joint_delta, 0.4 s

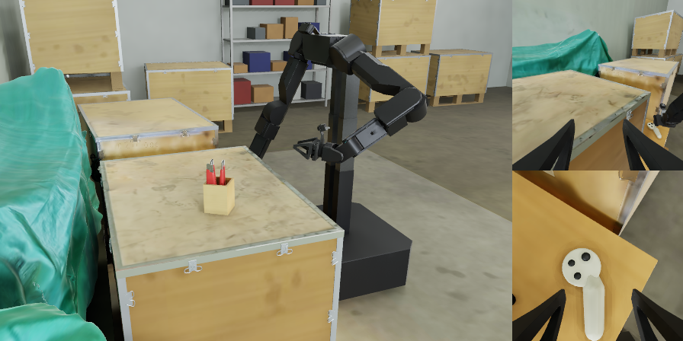R joints -23 5 5 -2 -54 -17 -20, 441 -358 -302, 39 -52 -76, -79 -61 1, 66. L joints -29 -60 -14 97 32 -23 45, 375 304 111, 71 -70 8, -70 -71 0, 49. Torso joints 85. Base. Camera 1114 1854 628, -32 -88 -34, -94 34 0

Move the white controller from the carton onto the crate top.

L488488512517513506493502 T506 B500500500
